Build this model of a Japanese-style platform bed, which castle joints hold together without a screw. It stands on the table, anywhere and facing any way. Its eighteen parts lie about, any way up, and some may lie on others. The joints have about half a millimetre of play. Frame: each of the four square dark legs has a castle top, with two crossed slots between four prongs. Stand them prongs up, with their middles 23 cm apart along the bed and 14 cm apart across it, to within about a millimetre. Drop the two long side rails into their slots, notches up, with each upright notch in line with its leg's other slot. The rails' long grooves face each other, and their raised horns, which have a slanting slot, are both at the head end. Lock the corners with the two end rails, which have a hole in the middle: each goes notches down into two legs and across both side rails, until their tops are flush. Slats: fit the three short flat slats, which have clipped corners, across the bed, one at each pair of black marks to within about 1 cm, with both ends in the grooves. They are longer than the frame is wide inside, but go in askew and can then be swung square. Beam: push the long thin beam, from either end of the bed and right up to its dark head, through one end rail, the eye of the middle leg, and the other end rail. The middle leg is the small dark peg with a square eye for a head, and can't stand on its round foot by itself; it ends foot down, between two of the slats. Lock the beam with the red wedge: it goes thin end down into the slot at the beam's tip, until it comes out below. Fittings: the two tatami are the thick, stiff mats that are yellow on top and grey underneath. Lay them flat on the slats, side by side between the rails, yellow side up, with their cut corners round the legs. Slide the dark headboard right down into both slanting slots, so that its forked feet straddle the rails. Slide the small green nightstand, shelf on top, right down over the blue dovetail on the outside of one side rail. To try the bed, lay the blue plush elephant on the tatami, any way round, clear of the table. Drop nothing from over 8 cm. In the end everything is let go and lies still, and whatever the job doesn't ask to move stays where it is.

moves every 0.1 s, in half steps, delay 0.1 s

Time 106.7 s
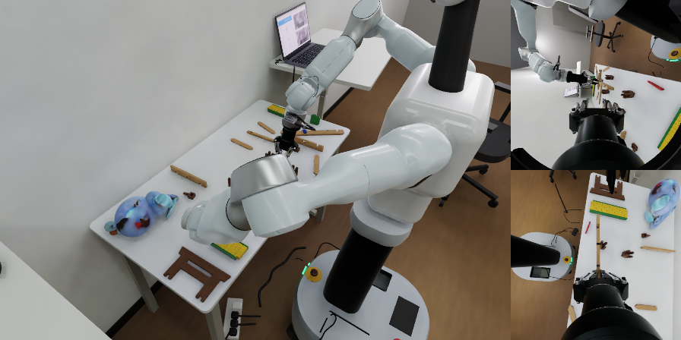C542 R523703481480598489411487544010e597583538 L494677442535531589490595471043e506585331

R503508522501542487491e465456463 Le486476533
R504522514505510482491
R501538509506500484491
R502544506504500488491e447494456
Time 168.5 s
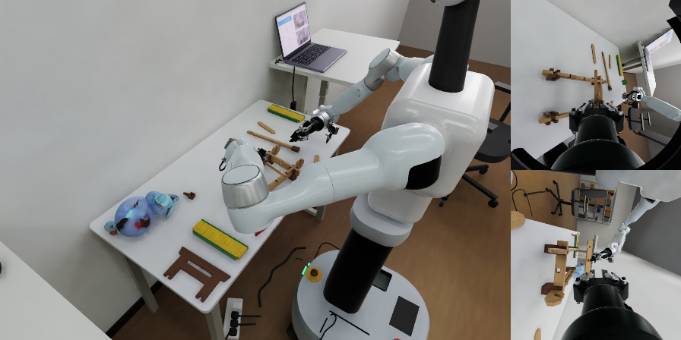C542 R535695516431493428515401496024e634628546 L509703488528570566555432548010e496614357

Re515510497 L464510476472502526491
L462510475472500526491
L463512474472498526491
L466510477472500526491
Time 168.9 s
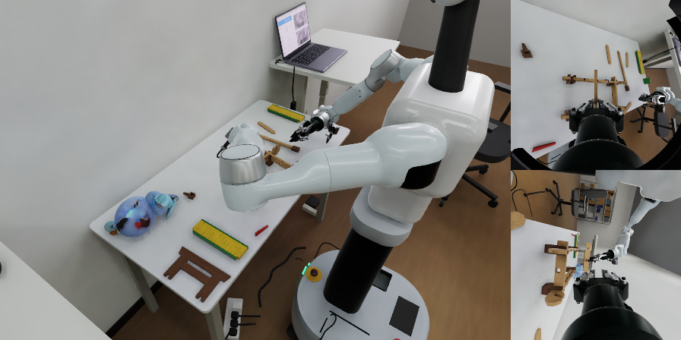C542 R535695516431493428515401496024e635629546 L501705483513586550565455561010e494606363

L466510477473500528491e495460549
L463510477473498528491e495462554
L462512475471498529491
Re512508497 L467512479475500527491
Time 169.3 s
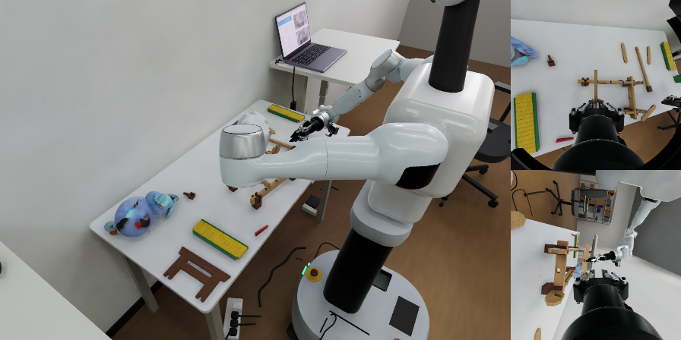C542 R535695516431493428515401495024e635629546 L494708478495595531571481568010e493600372

Re512510497 L479508487485500517491
L487514492493498507491
L488520493495498503491
L490522492495500503491
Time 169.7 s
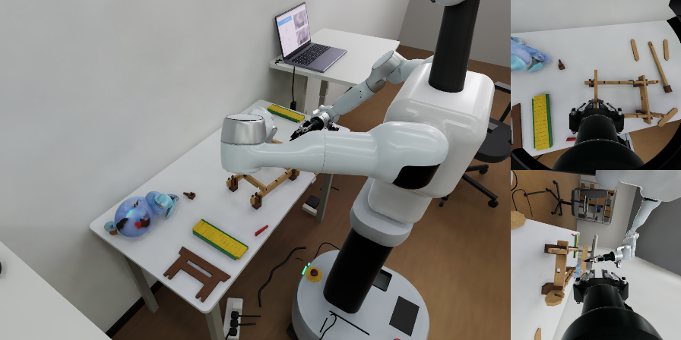C542 R535695516431493428515401496024e637630545 L490710476485596522572495570010e493598379

L492520491496500505491
L493518493
L494518494497500502491
L492516496495500503491
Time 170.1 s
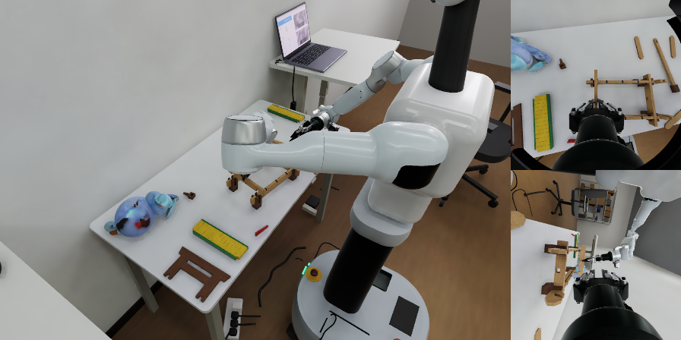C542 R535695516431493428515401495024e637630545 L489713475483596520572498570010e493599381

L494514494
L497508495
L497504495
L496502498
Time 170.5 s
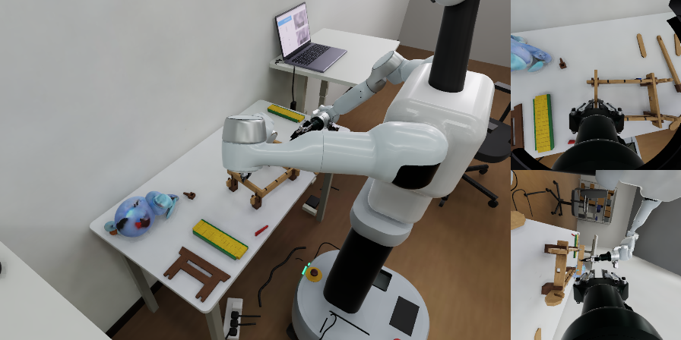C542 R535695516431493428515401495024e637630545 L489715475482597519572500570010e493600382

L496502498
L496502498
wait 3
L499500498501498502491
L499502498
L503504498
L501506497
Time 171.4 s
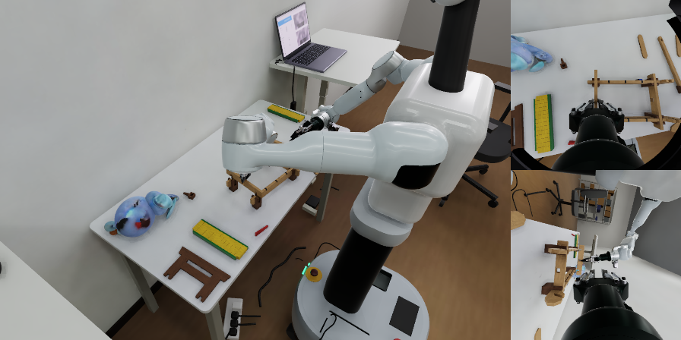C542 R535695516431493428515401495024e637630545 L488715475481596519571500570010e493600382

L500506500
L500508500
L498508501
L498508501
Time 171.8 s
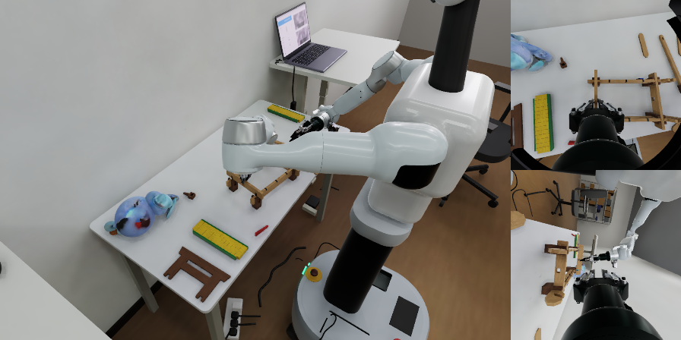C542 R535695516431493428515401495024e637630545 L488717474481596519571500570010e493601383

L499508503e501494509
L499508503e501492509
L498508501
L498512501
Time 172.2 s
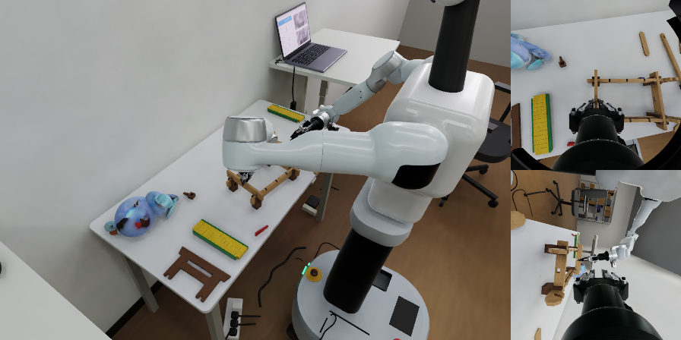C542 R535695516431493428515401495024e637630545 L488719474481596519571500570010e493601384

L498512501
L500514500
L499512503
L498512501
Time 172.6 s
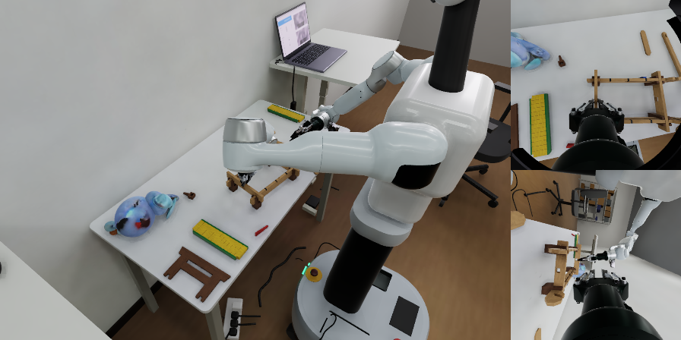C542 R535695516431493428515401495024e637630545 L488721474481596519571500570010e493602384

L498512501
L500518500
L501514502
L500512500
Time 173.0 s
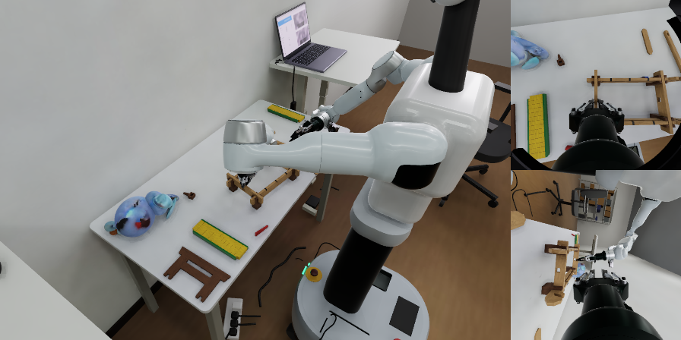C542 R535695516431493428515401495024e637630545 L488724474481596519571500570010e493603385

L501514502
L501514502
L500508500
L500504500
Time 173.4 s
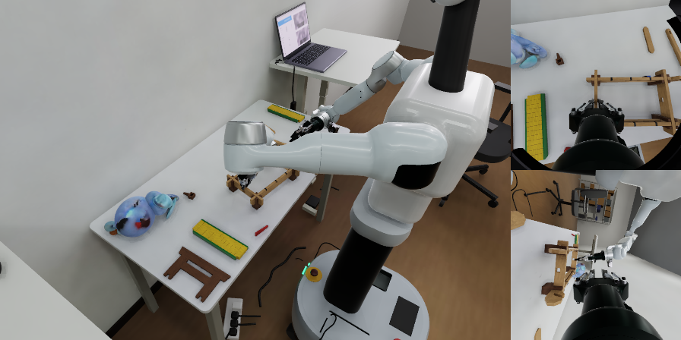C542 R535695516431493428515401495024e637630545 L488725475481596519571500570010e493605386

L500500500
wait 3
L500500500500500500514
L500500500500500500513
L500500500500500500511
hold
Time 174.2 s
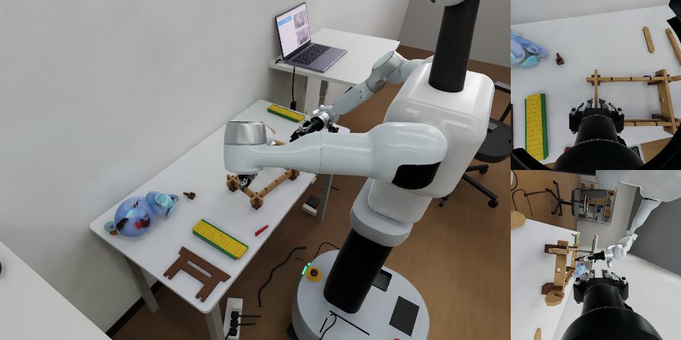C542 R535695516431493428515401495024e637630545 L488726474481596519571500570019e493605386

hold
hold
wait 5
R502504506490510492516 L503470498
R503508515481520486516 L504440495
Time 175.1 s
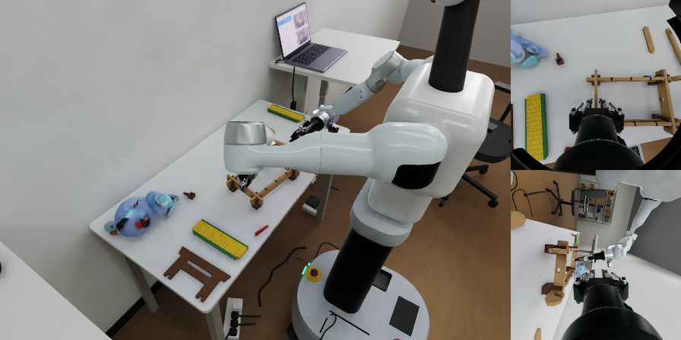C542 R535695516430493429514401496026e637630545 L488725474481596519571500570021e493604385

R510510508484514491512 L502448499
R511510509484514491500 L474464498506496508521
R504508514479520487500 L449470493509490513521
R507508507485514488500 L455476494507492510515
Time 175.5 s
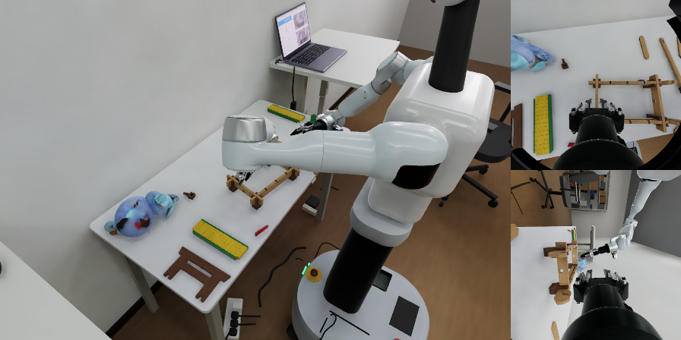C542 R535697519421491439507400507039e642631545 L485716474477595521569501572033e493600382

R509508506486512490500 L453490498507492510500
R505506511483516490500 L437498499510488515500
R508510509483516490500 L431502494510486515500e498526479
R508508509483516490500 L432508492508486516500e499532481
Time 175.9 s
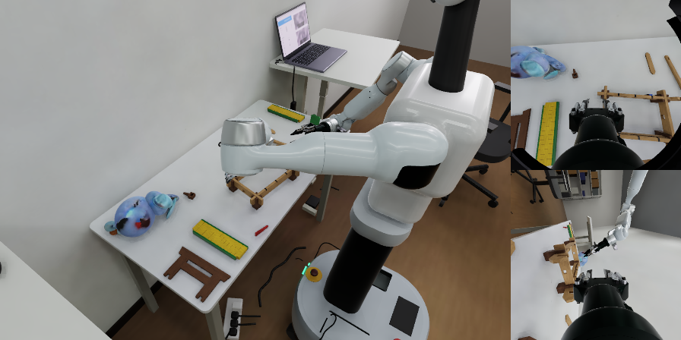C542 R536699522414491449500402517040e647630545 L474713474467591525564502577042e493600378

R507508510482518488500 L430510496511486517500
R508508509482516488500 L435510496510486515500
R508508509483516490500 L435518493509486513500
R508508512482516488500 L432528495510486515500
